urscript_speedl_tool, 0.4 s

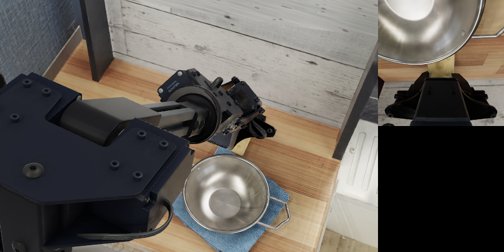R 61 562 388, 23 83 51, -91 0 42, 35. Camera 593, 0 83 56, 100 0 0

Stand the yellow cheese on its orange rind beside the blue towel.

speedl(in_tool([-0.038, 0.001, -0.058, -0.01, 0.01, 0.00]), a=5)
rq_move(255)
